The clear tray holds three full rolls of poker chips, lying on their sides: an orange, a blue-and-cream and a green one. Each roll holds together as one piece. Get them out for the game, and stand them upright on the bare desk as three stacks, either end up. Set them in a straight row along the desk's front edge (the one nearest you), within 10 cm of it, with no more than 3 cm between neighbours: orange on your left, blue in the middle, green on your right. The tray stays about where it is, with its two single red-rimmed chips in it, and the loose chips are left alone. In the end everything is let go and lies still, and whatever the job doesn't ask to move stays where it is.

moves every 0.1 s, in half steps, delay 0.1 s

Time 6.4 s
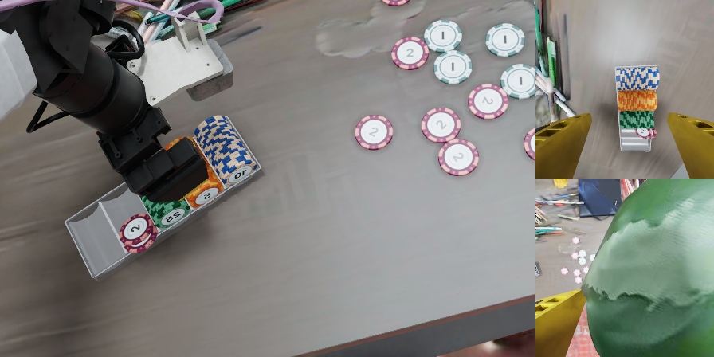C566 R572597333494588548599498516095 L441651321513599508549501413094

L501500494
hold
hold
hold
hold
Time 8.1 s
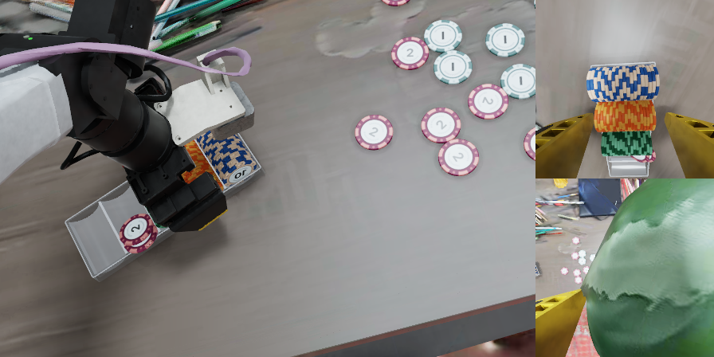C566 R572597333494588548599498516095 L442663317514599506548499412088

L501502507
L501502504
L501502504
L500502503500496500467
L500502503500496500467
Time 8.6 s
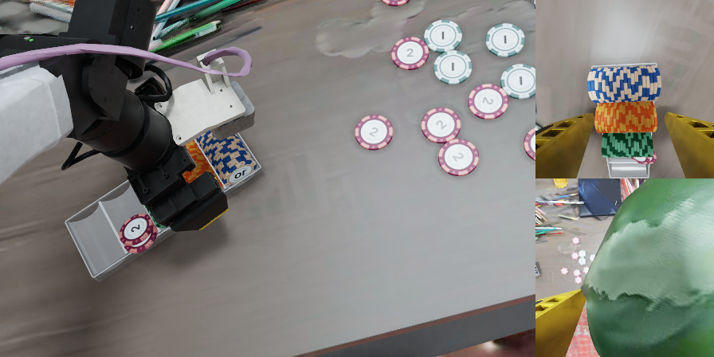C566 R572597333494588548599498516095 L443663317514599507548499412080

L498502501500498500483
L500502500500498500490
L500502500500498500490
L499502498498500501490
L498490491496500501490
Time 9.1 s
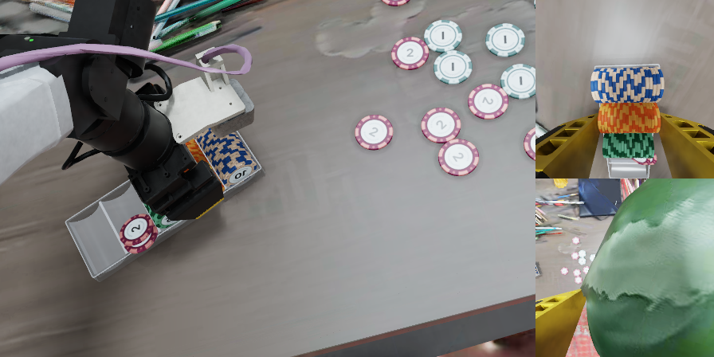C566 R572597333494588548599498516095 L443663318514599507549500413066

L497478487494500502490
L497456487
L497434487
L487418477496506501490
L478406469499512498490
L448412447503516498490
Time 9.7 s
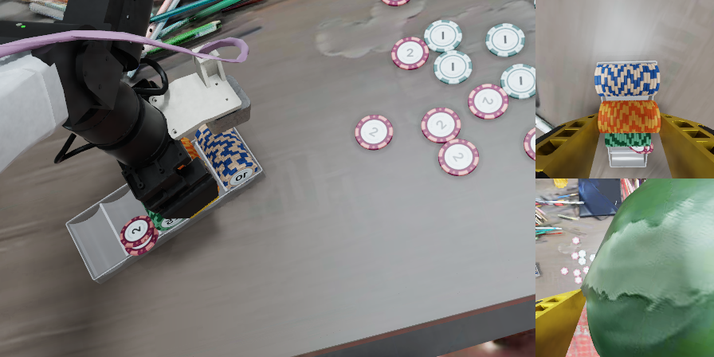C566 R572597333494588548599498516095 L442660316512599504549497413066

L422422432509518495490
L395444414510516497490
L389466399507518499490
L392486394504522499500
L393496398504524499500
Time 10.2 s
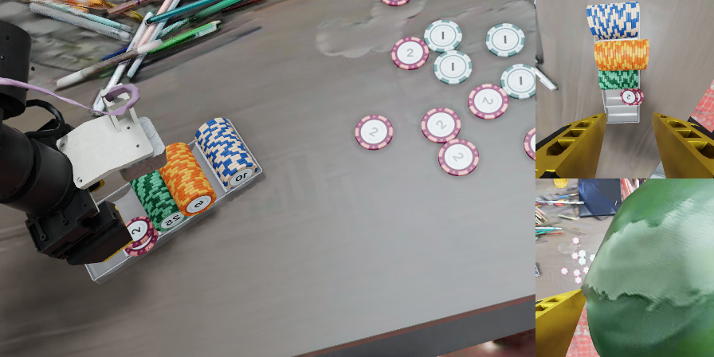C566 R572597333494588548599498516095 L424650301514599506547499412056

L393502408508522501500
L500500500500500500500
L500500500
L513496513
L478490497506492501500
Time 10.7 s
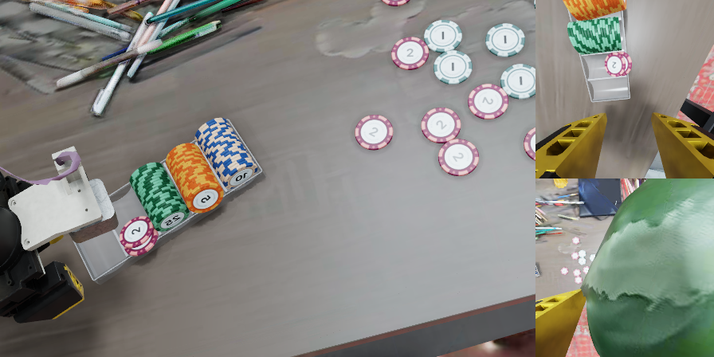C566 R572597333494588548599498516095 L414653291515599503544496410056

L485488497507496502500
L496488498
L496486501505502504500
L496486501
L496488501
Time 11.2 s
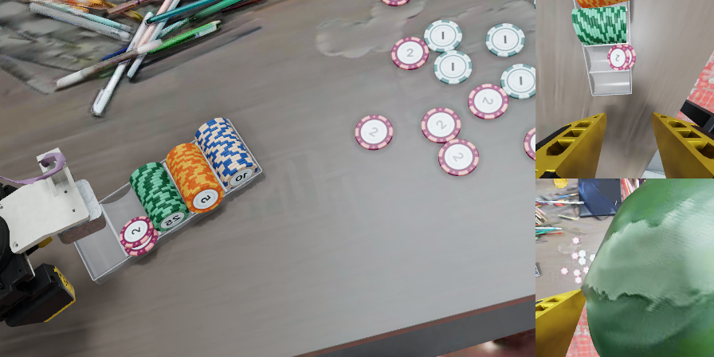C566 R572597333494588548599498516095 L412653291515599505547497412056

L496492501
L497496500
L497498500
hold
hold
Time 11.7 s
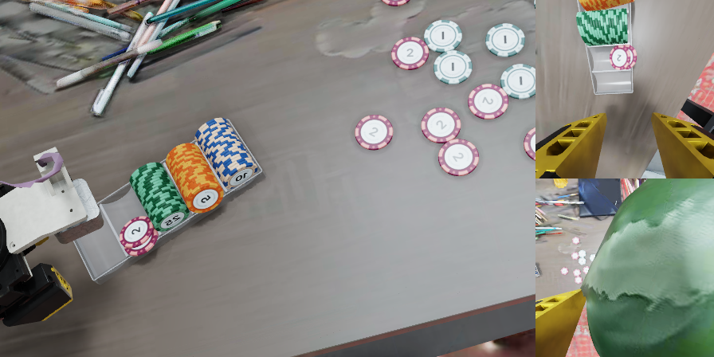C566 R572597333494588548599498516095 L412652291514599506547499412056

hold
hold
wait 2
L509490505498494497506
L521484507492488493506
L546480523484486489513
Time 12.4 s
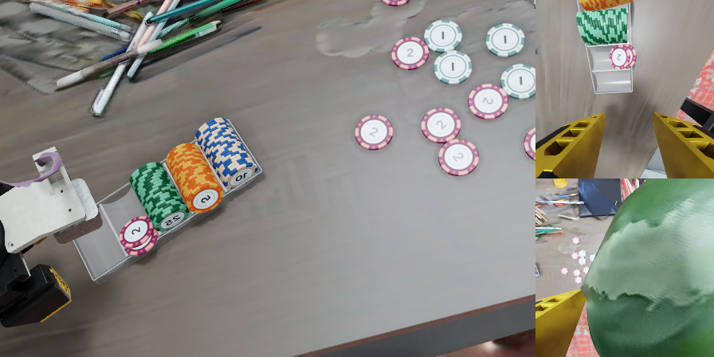C566 R572597333494588548599498516095 L412650291514599506547499412059

L567486534476486486510
L592492553468488482519
L604494561464486477515
L605496570466488479517
L602500573470490481510
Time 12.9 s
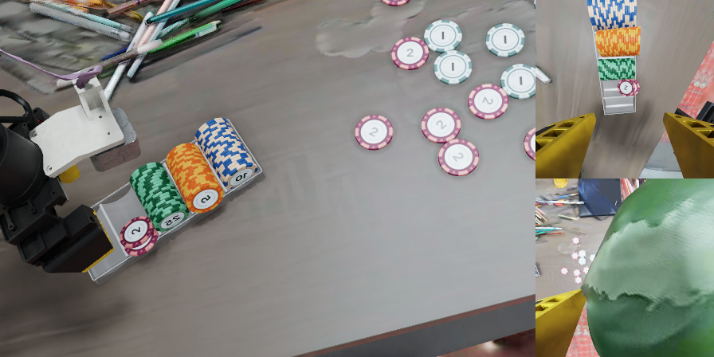C566 R572597333494588548599498516095 L425646304520598495548486413087

L588508568478492484505
L578516564486494488500
L557526534489498493500
L541536514491500495500
L525532496490498497500
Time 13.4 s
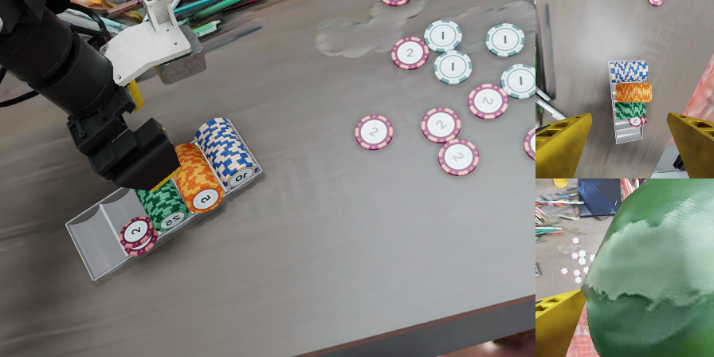C566 R572597333494588548599498516095 L439647320525596489546479414094

L516526498492498496500
L513520497495496496500
L513520497495498496500
L513520497495498496500
L514520495492498496500
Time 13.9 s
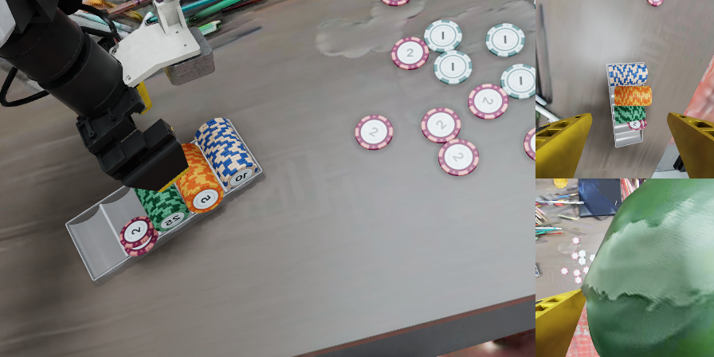C566 R572597333494588548599498516095 L440648320525596489546478414094

L511518494493498498500
L508514494495498496500
L505508496
L503502498
hold
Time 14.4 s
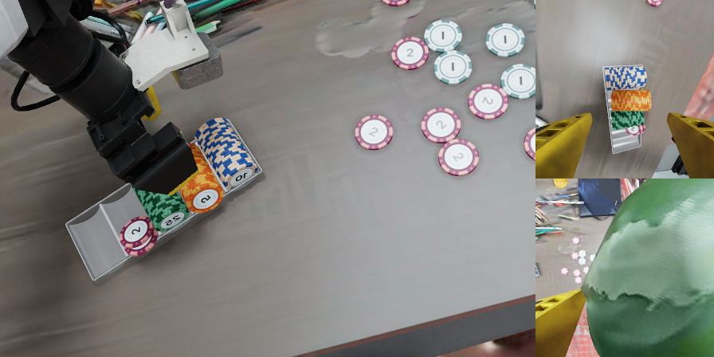C566 R572597333494588548599498516095 L441651319527595486546475415094

hold
hold
L504520505506500501500
L511540511512500503500
L512552503510500503495
L513550500510502503495
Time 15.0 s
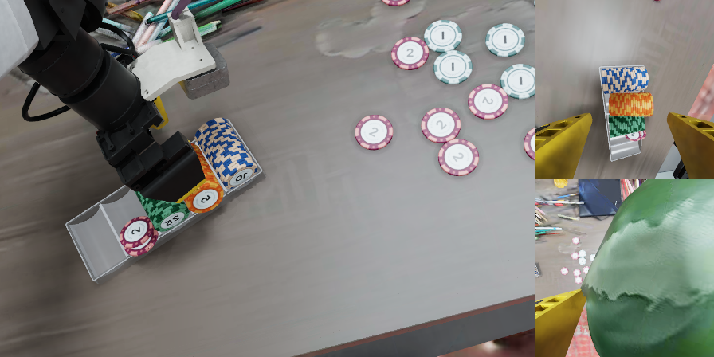C566 R572597333494588548599498516095 L442655318527595486547474415093

L505536496505500504495
L500526490500500503500
L498510497
L496504501
L497500502
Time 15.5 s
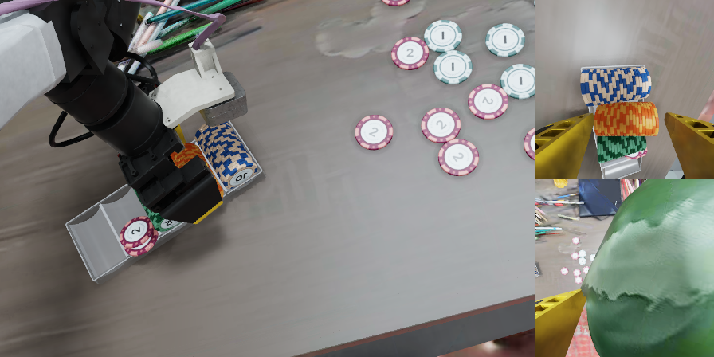C566 R572597333494588548599498516095 L444662315527595485546474415087

L497500502
hold
hold
L496500501502500503464
L496500501502500503464
L497500500501500502481
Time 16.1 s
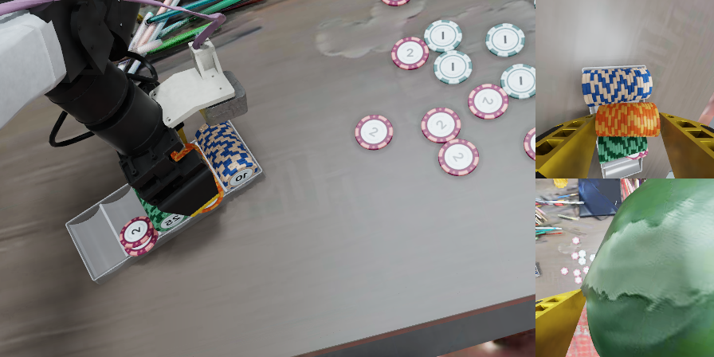C566 R572597333494588548599498516095 L444662316526595486546474415068

L497498500501500502486
L497498500501502502486
L497498500500500503486
L498486494497500502490
L496474488
L496452488
L496430488494500502490
L504412489502496503490
L510400490510492503490
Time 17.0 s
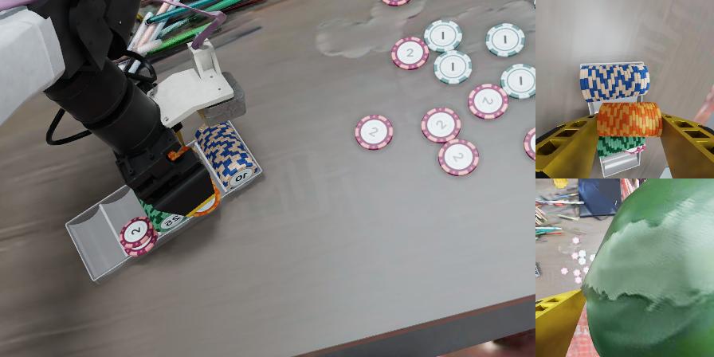C566 R572597333494588548599498516095 L443660315524596484547474416066

L522416473525488506490
L534436459537484509490
L543468431543486510490
L549488423546486510490
L548514438542492505490
